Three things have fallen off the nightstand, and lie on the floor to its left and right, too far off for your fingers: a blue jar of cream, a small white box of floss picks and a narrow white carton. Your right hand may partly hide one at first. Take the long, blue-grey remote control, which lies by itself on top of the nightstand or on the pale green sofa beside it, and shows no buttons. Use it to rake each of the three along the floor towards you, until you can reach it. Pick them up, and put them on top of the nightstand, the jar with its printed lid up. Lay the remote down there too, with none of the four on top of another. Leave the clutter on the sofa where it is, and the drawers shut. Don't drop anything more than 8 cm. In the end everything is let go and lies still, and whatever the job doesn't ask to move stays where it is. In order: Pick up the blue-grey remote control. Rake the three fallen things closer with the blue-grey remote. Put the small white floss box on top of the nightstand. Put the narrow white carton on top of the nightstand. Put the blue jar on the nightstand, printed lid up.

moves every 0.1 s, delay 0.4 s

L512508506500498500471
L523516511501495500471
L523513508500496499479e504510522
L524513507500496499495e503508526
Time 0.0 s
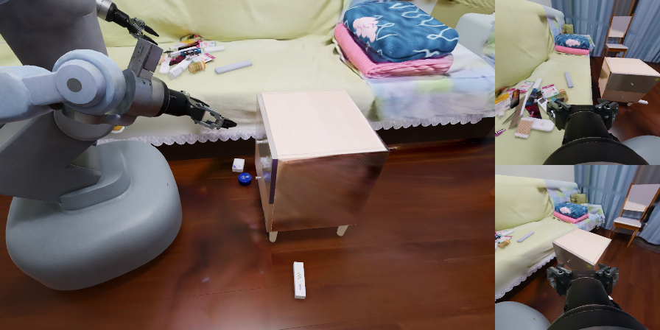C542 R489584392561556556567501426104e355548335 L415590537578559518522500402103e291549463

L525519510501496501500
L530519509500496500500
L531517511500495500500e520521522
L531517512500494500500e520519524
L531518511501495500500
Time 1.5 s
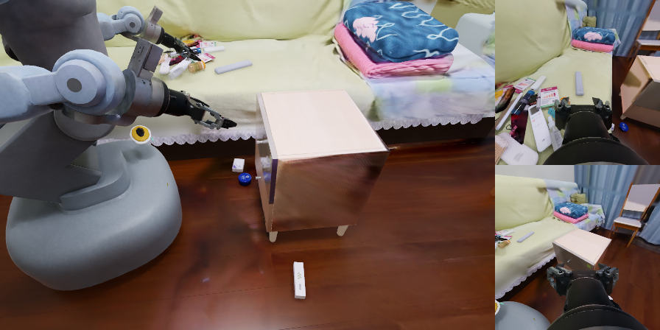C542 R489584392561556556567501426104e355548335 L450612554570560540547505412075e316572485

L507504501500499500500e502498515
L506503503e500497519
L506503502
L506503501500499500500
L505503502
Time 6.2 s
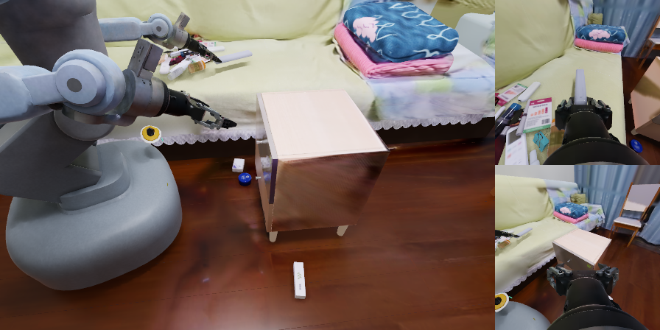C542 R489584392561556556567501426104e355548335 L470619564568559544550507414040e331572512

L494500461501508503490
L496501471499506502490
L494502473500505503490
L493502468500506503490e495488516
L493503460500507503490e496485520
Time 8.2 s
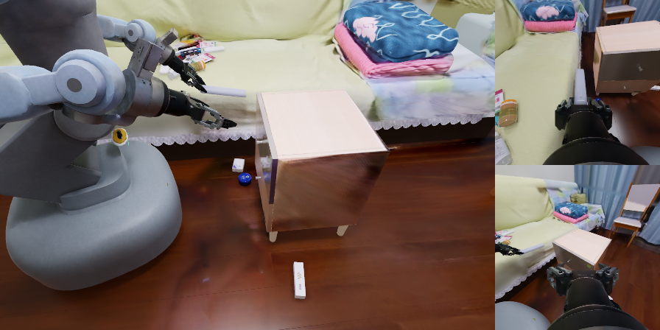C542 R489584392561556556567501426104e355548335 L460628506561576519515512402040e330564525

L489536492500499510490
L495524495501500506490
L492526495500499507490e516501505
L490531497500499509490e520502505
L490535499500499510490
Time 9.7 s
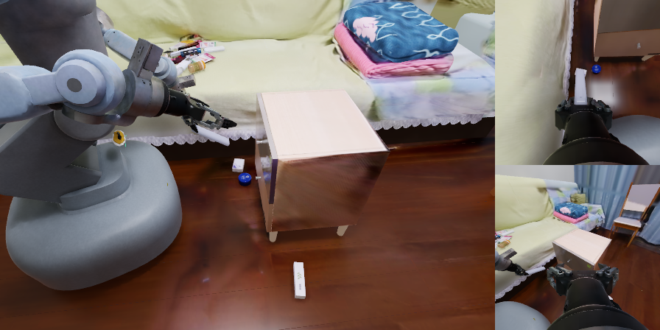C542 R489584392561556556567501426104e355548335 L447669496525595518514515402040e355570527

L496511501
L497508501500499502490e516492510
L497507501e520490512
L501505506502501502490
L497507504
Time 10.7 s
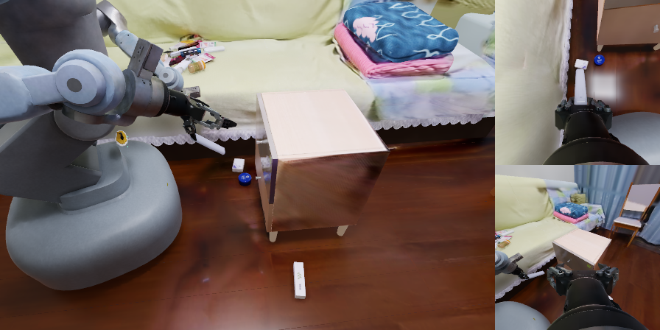C542 R489584392561556556567501426104e355548335 L443680496515597518515516402040e367567531

L499501502
L499501502
hold
hold
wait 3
L514506503
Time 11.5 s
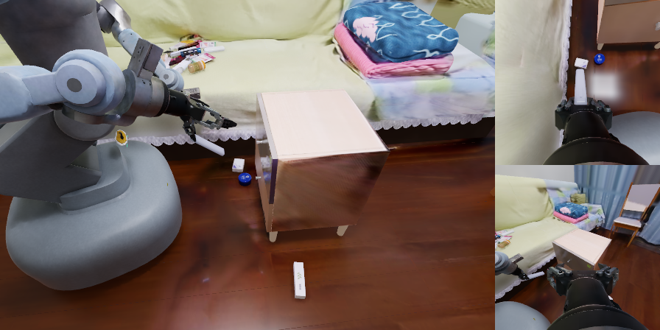C542 R489584392561556556567501426104e355548335 L443681496514597518515516402040e371565533

L528512505
L528509505
L527510506e531495497
L530513506500501500490e537493495
L537512509
L523509508
L521510506
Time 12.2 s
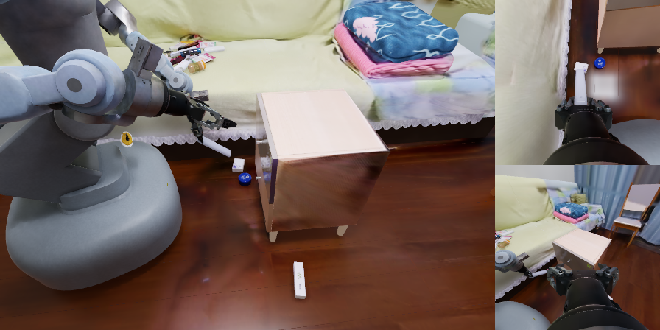C542 R489584392561556556567501426104e355548335 L452685497514597518515515402040e378566530

L526514505499501501490e532495486
L534514506e538493482
L524507511
L515516508
L513527503
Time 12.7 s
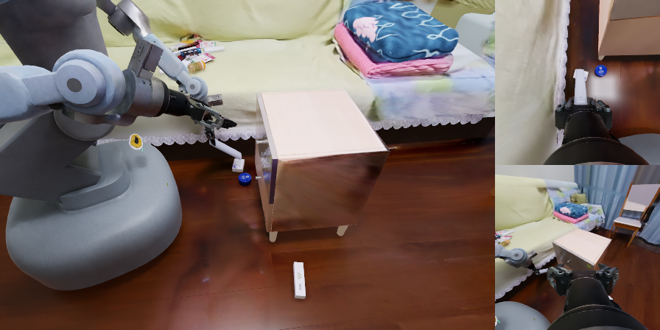C542 R489584392561556556567501426104e355548335 L465691499514598516513515402040e392565525

L507531502
L497532505
L482522504
L475510501500499500490
L471502496497497502490
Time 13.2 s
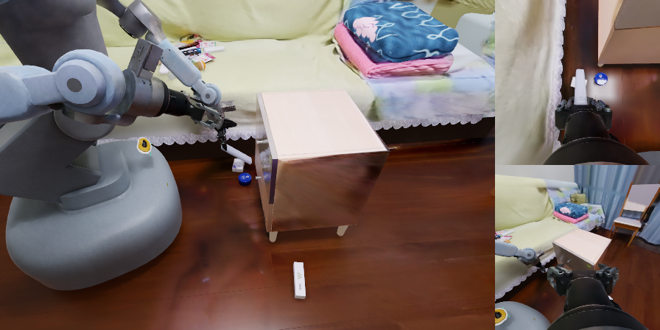C542 R489584392561556556567501426104e355548335 L477700501515598516512514402040e404564515

L467498489494495505490e485497522
L467495487493495504490e484495524
L466494491494497504490
L471495492495497503490
L469497489494497503490
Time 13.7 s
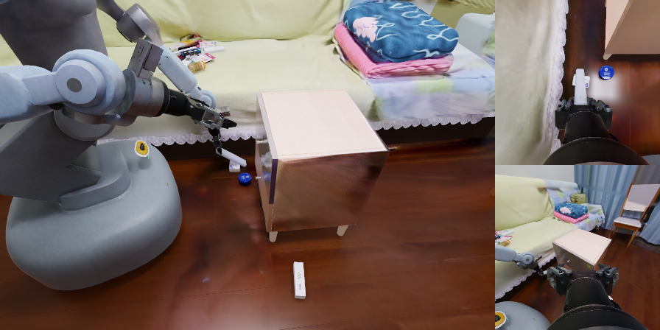C542 R489584392561556556567501426104e355548335 L468706503512598515516513402040e401567514

L465497487493496503490
L467498491495497502490
L468498487496498502490
L466497483497497503490
L469498484498497502490e487498509
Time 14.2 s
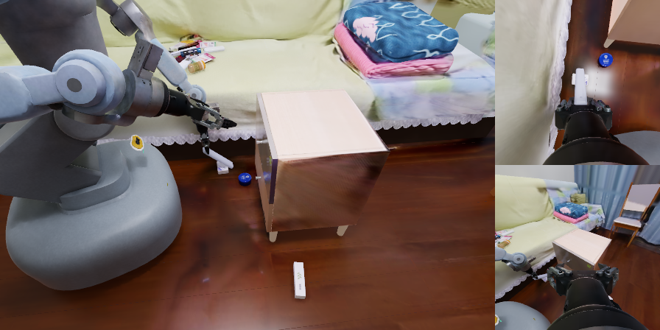C542 R489584392561556556567501426104e355548335 L452704500506600507523505403040e392565525

L469499483498498502490e487498508
L465499485499499502490
L470499486
L470500485498499501490
L472500485499498501490
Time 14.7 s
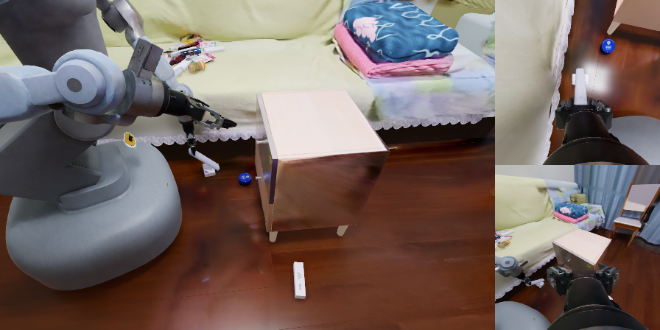C542 R489584392561556556567501426104e355548335 L437703496502600503528502404040e383564531

L471500486
L474500485498499501490
L491484493
L504469499
L514451498
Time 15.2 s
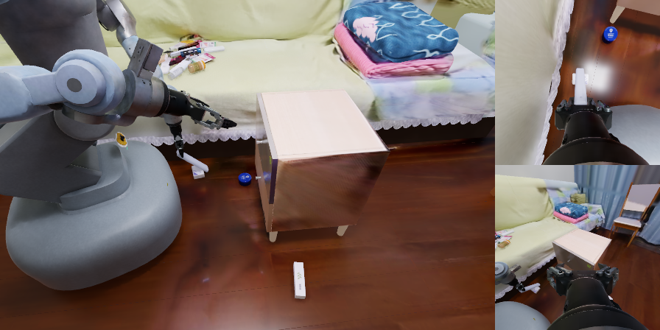C542 R489584392561556556567501426104e355548335 L423702492501600503531502405040e375563534

L512442497e484482520
L506463494e487491510
L503488492
L497500494
L498500496
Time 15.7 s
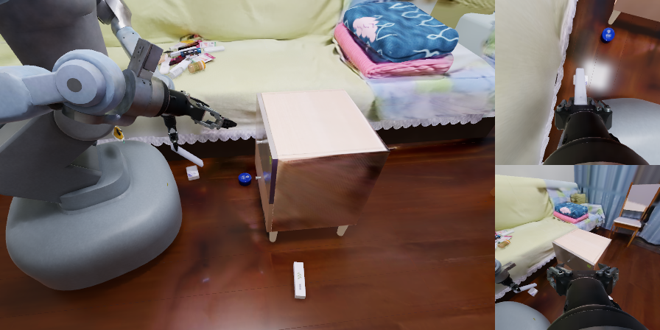C542 R489584392561556556567501426104e355548335 L421688492499600503532503405040e371559539

L498500497
L498500497
L499500497
hold
hold
hold
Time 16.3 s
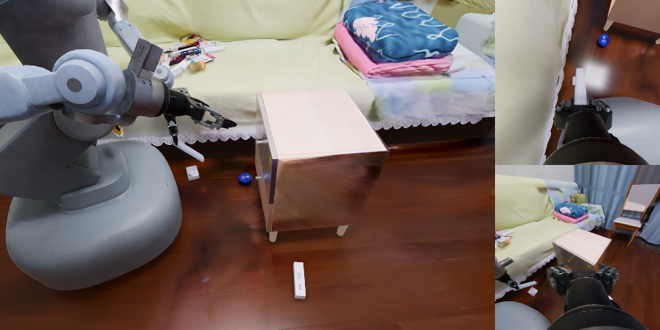C542 R489584392561556556567501426104e355548335 L422682490500600501532501405039e368557542

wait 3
R498501505501496500471 L505489499499505497490
R496501510502492499471 L509478498497511493490
R495503512503490499480e513487475 L513470498496514491490
R494504514503488500495e517486472 L514468498496515491490
R492507512502487500500 L516466496495516491490
R493505513503488500500 L515466497495516491490
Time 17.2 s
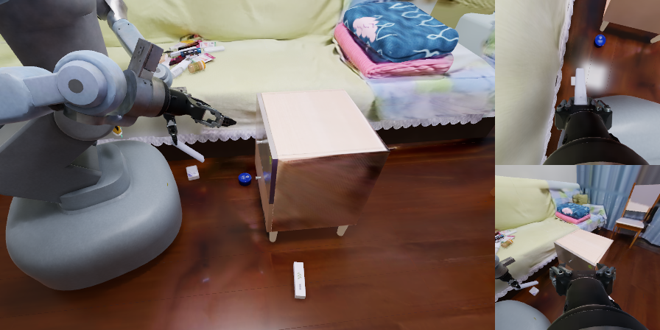C542 R489584393559555559570501429087e356548333 L423680489503600500527499404039e367555543

R494504514503488500500 L515466498495515490490
R494503515504488499500 L514467498495515490490e499469517
R494504515504488499500 L513467498496515491490e501469516
R494504514503488500500e525501486 L515466499497515491490
R495503514503487499500e527501486 L515466498496515491490
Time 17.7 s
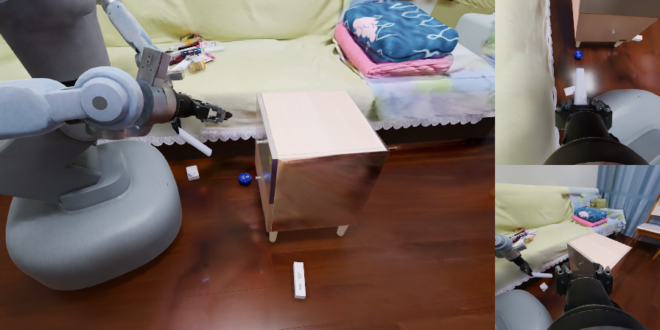C542 R485585401545550574584504446075e364544323 L430663487518598488498488401039e363543552

R495504514503487499500 L515467498495516490490
R495504514503488500500 L515467500496515490490
R494503515503488499500 L514467500496514491490
R494503515504488499500 L515467498495515491490e499476507
R494504514504487500500 L515467499496515490490e500478506
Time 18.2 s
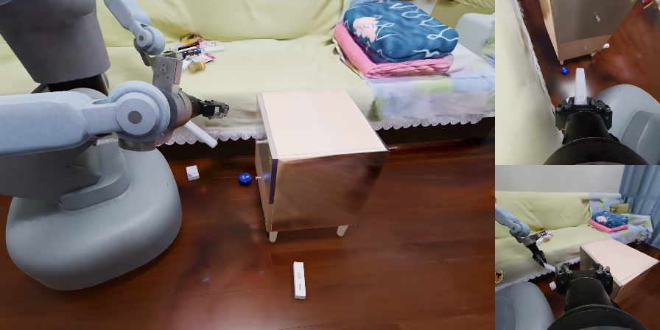C542 R482586409527544586595504468075e376545317 L437647485529592472467482407040e361530559

R495504514503487499500 L516467501496515490490
R496503514503488499500 L515467500496515491490
R494503515503488499500 L516468502496515490490
R495503514503488499500 L516468502496514490490
R495503514503487500500 L516469503496514491490
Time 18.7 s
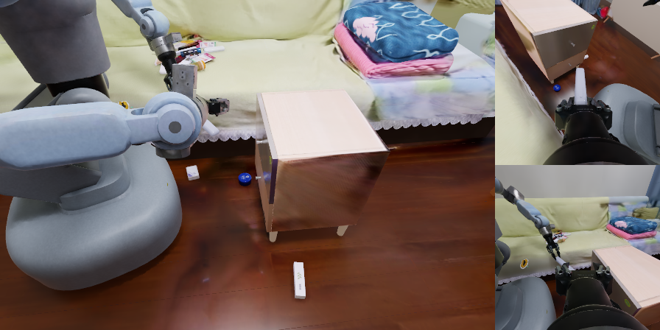C542 R478588417506538592600504491075e390548314 L444630482533583455439482423040e359519562

R495503515503487499500 L517468502496515490490
R496503514503489499500e533498499 L518470503497513490490e503499500
R496503511503491500500e530494497 L515475502497511492490e503502500
R497504507502492500500 L512480501497508494490
R498502504501496500500 L507490502499504497490
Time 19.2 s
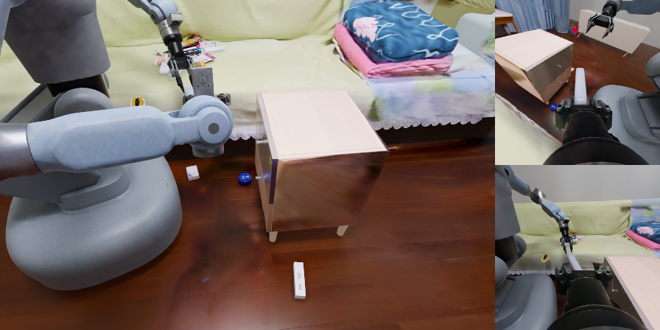C542 R475589425485533593599502515075e405551314 L451613480531572438417488445040e359514563

R501500502e510491494 L507491503500504497490
Re509487492 L506489501499505497490
R498502499 L508489502499504497490
R498501500 L507491502499503497490
L505493502499503497490
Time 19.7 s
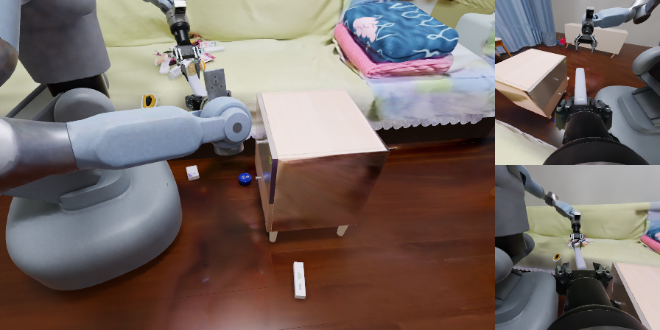C542 R473589429474529592596501527075e417551314 L455603479527566430409495460040e361513563

Re507490494 L504494503500503498490
Re508488493 L505494503500502498490
R499502499 L506493502500502498490
L504493502499503498490
L504495502
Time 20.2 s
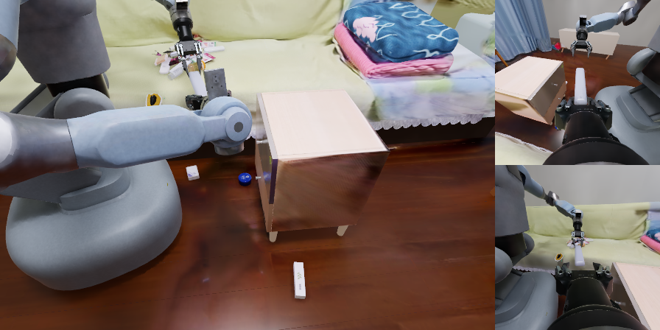C542 R473589429474529592596501527075e419548312 L457599479525563427406498467040e363513563

L504499503
L502499502
L502499502
L502499502
L502499502
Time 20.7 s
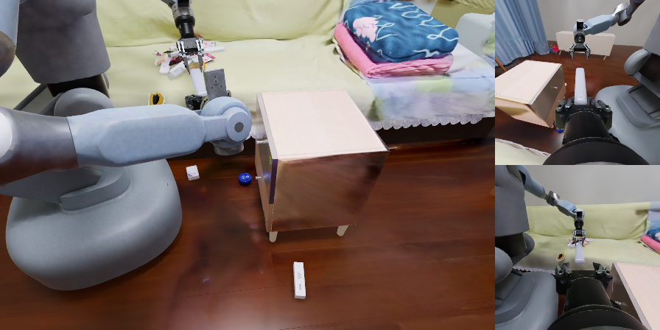C542 R473590429473529592596501527075e420546311 L458597479523562425404500470040e364513563

L501499501
hold
hold
hold
R497504510
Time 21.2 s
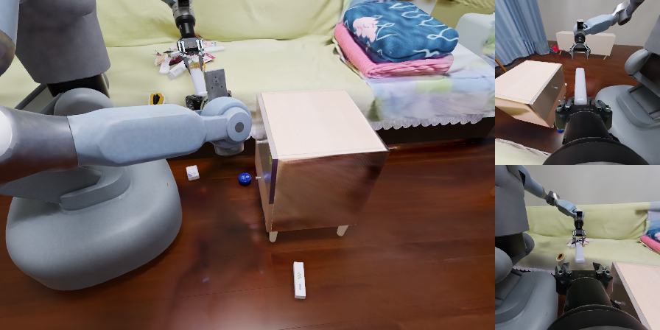C542 R473590429474529592596501527075e420546311 L459596479523562425404500470040e364513563

R493508521
R490508526500499500500
R492506523
R494504519
R496502511
R496501509
R497502510
R496502510499500500500
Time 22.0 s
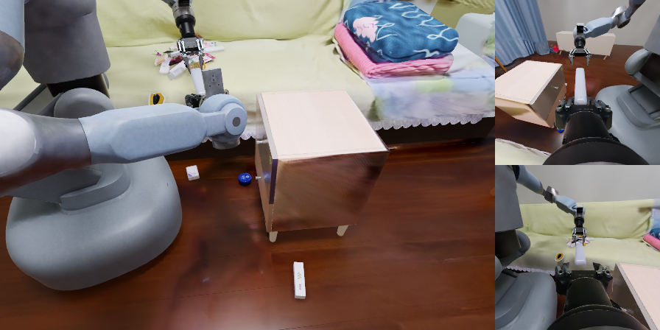C542 R470594438474530592596501528075e421550314 L459596479524562425404500470040e364513563

R497502508
R497500508
R497501507
R498501507
R498501507
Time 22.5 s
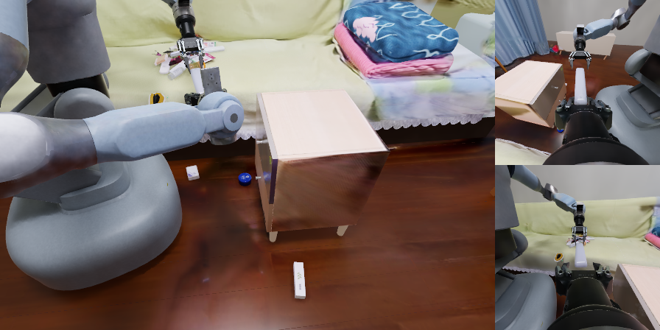C542 R469596442474531591596501527075e422552316 L459596479524562425404500470040e364513563

R498501505
R499500503500500500460
R499499502500500500460
R499499501501500500460
R499499501501500500460
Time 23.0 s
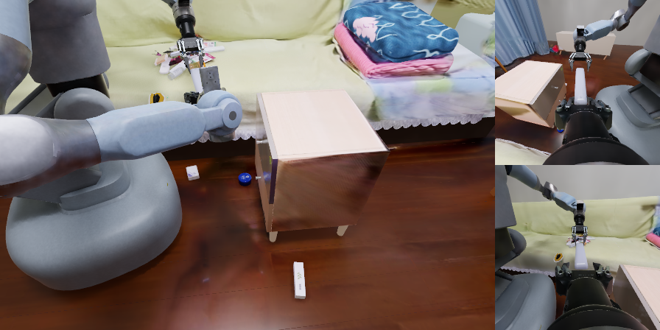C542 R468596445474531591596501527075e422554318 L459596479524562425404500470040e364513563

R499499501500500500460
R499499501500500500460
R500499501500500500460
hold
hold
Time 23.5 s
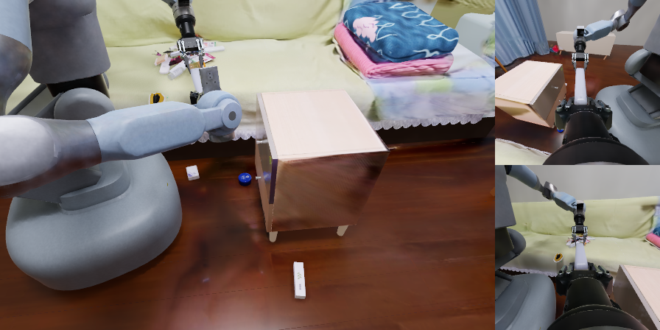C542 R468597446474531591596501527041e422554318 L459596479524562425404500470040e364513563

hold
hold
L500500500500500500530
L500500500500500500530
L500500500500500500527
L500500500501500500510
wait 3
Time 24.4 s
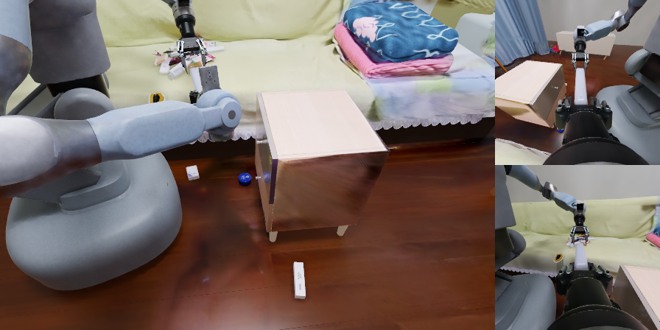C542 R468596446474531591596501527041e422554318 L459596479524562425405500470064e364513563

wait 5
R504502486 L494504514500496501534
R508503472499501500490 L488508527501493502534
R508505477 L489509521501495503523
R504512490495503501490 L492519503501494504506
R502520496493505502490 L492531497501490504500
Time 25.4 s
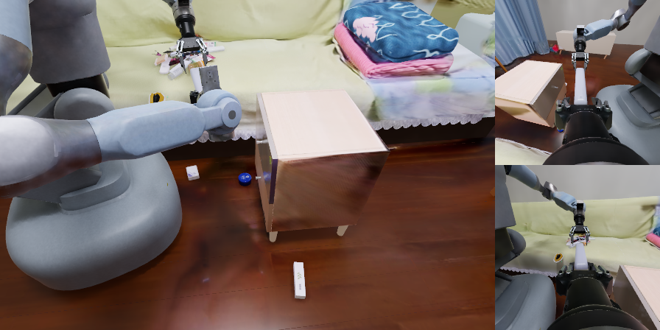C542 R468596445473531591596501528041e422554318 L459596480524562426405501470074e364512563

R502522496492506501490 L486537494501489506500
R500522500492506502490 L485538494502488507500
R499522503492506502490 L488536493502488506500e491516496
R498521505492506501490 L486536492501489506500e492518496
R497521505492506502490 L488535493501489505500
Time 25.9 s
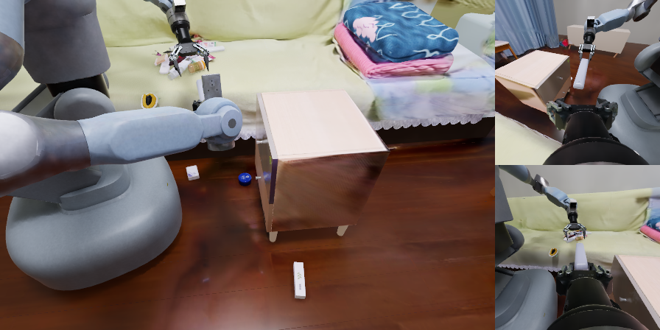C542 R472602438479538590598504521041e420550314 L456605487532566432411498455102e357513563

R498521505492506502490 L489535493501489505500
R499521505492506501490 L487536492501489506500
R499519506493506501490 L487537492501489506500
R499520507493506502490e494513510 L487537491501488506500
R500520506492506502490e495513511 L487538493502488506500e498524492
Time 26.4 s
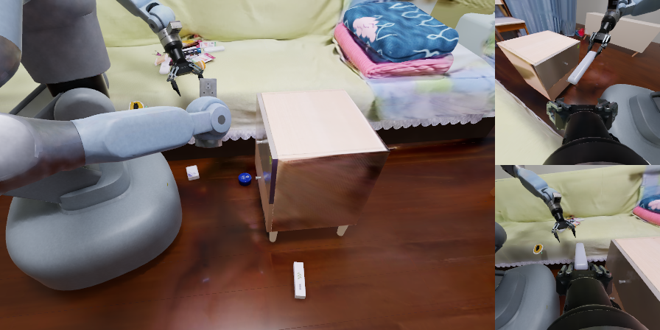C542 R473615438489552585599509508041e418551315 L452623485540572443423493436102e355520562

R501519507492506501490 L487538493502489506500e497526490
R501519506493506501490 L489537492501488506500
R499520507493506501490 L490537493502488506500
R500521506492506501490 L489537493502488506500
R500520507492506502490 L489537493502488505500
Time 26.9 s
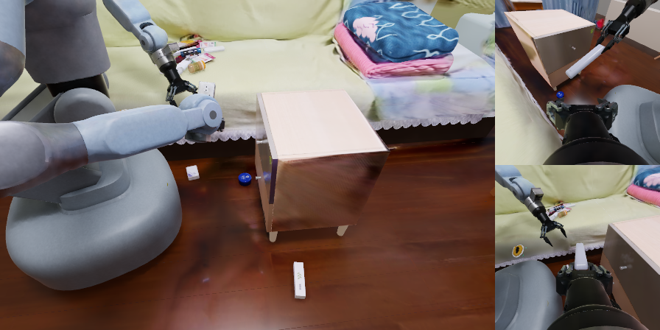C542 R474626440497565576599512494041e416556319 L447641483545578456440490421102e356529559

R501520506493506501490 L489537494502489505500
R501521505493506501490 L489537496502488506500
R500523505492506502490e516504508 L489537500502487505500e493529481
R502521506492506502490e557480492 L488536500502488505500e491528480
R502522503491505501490 L486538503502488506500
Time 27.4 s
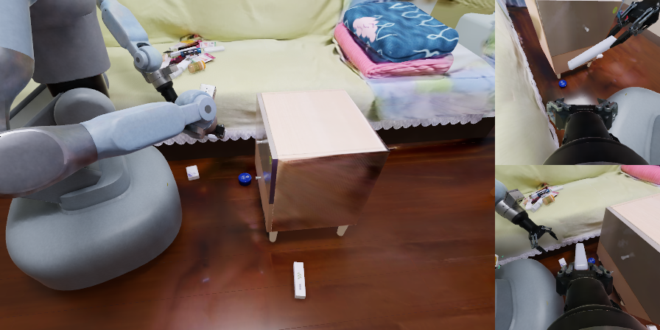C542 R474638442504576565597512480041e417561324 L443659480546583469460489409102e357541553

R503525499489505500490 L488537505502488505500
R499523503491505501490 L488536506503488505500
R502522502491504500490 L486536507503488505500
R503523502491505501490e536495522 L487536508502487504500e492522477
R503522505492505501490 L485537510503487505500e491522476
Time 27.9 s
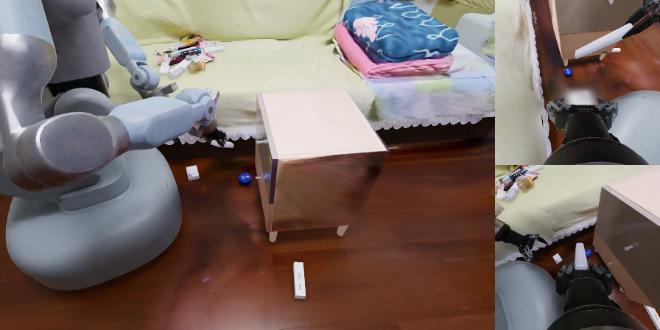C542 R475649444509584553593512466041e434558326 L439677480544588482482490402102e356554544

R504522506492505500490 L484537510503487506500
R502523504491506501490e523504529 L486535511502488505500
R502521504492505501490e520503528 L487533513503489504500
R504512504495503500490 L489523510502492503500
R502510503496503500490 L491518506501494503500
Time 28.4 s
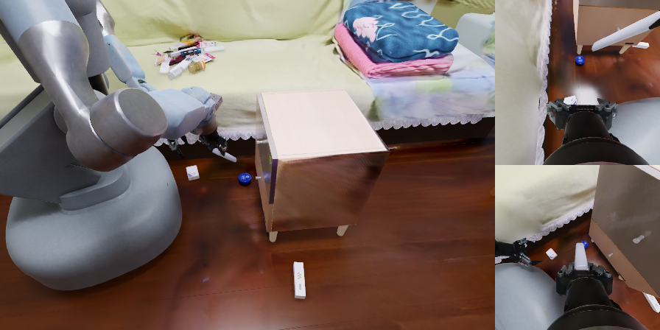C542 R476661445512592538589508454041e452556336 L434694484539592496504494400102e355564534

R501511502496503501490e510501515 L492518508502493503500
R500510503497502501490e513498516 L492517506502494502500e496510484
R504508502497502499490 L491515504501495502500e495508487
R501507503497502500490 L491513505500496502500
R498506503e511496512 L494510504501497501500
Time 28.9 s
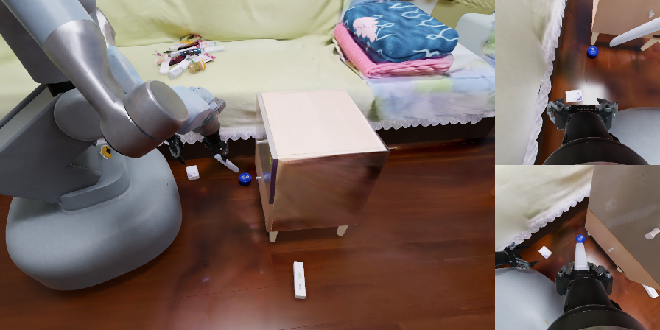C542 R476669446512596526584504446041e459558346 L430706488534594505520498402102e356570526

R501504502499501500490e515491511 L495508503501497501500
R504503500 L494507500500497502500
R501503502499500500490 L495507502
R499503503498501500490 L495507503501498501500
R500503503e514492513 L495507502501497501500
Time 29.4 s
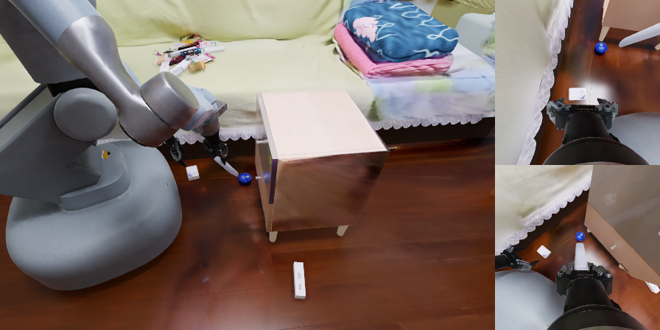C542 R476673447512597521582502443041e464557353 L428712491532594509527501404102e355574521

R499502504e514490510 L496505500
R503500500 L496503500
L497502501
L497502500
R500500502 L497501500
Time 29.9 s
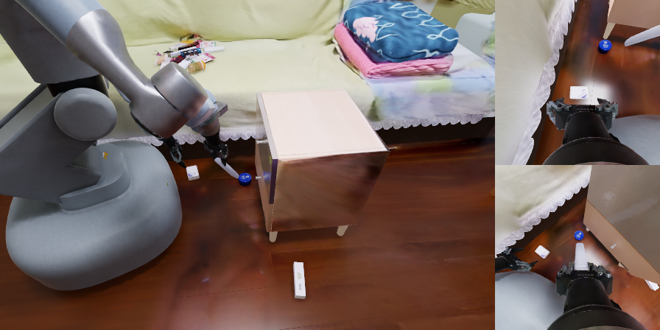C542 R476674447512598518581501442041e467555356 L427714491530595511530502405102e356575519

R499500502 L498501499
R499500502
hold
hold
hold
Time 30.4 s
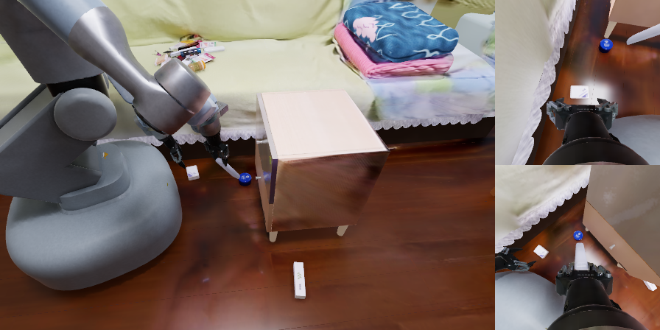C542 R477675447513598518581500442041e469554358 L426715492530595512531502405102e356575518

R506505513 L503511501
R512510525 L507522503500500499500
R514509524 L508521506
R517510521e512496530 L505518509502501499500
R518512524500501499490e513495536 L506519508
R521512529 L506520506
R515510516 L506513507
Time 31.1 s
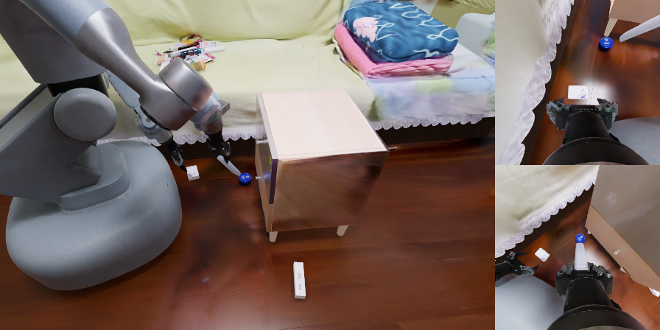C542 R478677454512597519582501443041e469556364 L428720491530595511531501405102e359577514

R515511516500500499490 L504509507
R517513522e502498535 L504508506501500499500
R518514529e501498543 L504508504
R517508516 L503505503
R516516506499501498490 L504506504
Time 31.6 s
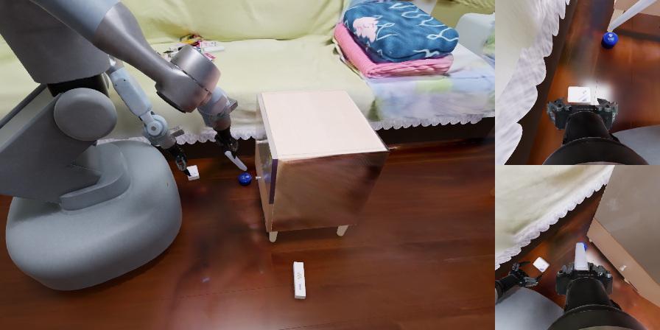C542 R485682467513597520582501442041e472556380 L430728493531594511531501405102e365580507

R516527505 L506509504
R511532501 L506511504
R511532490 L505512506
R505522479 L503507506501500499460
R496511478 L500502505501500500460
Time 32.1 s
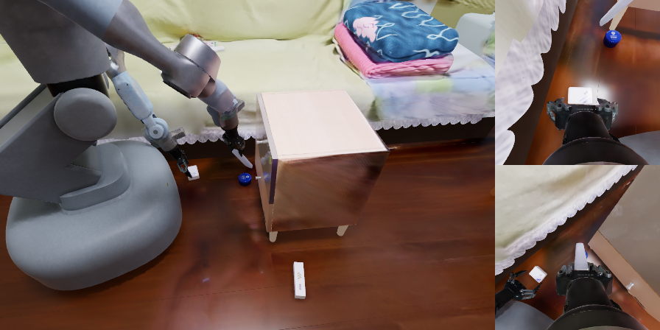C542 R492689478514597521582501443041e470557394 L431732493532594511531501405102e369581503

R487503476498501501490 L499501503501501500460
R480499474497500503490 L499498500500501500460e496500503
R476496472495500505490 L499498499500500500460
R476494471493500506490 L500498500500500500460
R480494479494500505490e510491491
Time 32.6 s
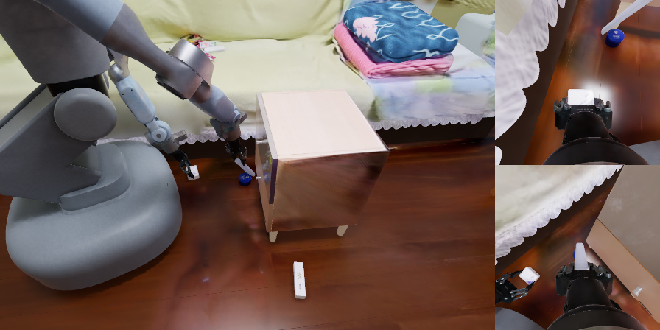C542 R493699472515597519581499442041e466561399 L433736495533594512531501405078e373582497

R483494479496500504490e511490491
R483495473495499503490
R483498471495500503490
R479498475497500503490
R477498472497500503490e507492485
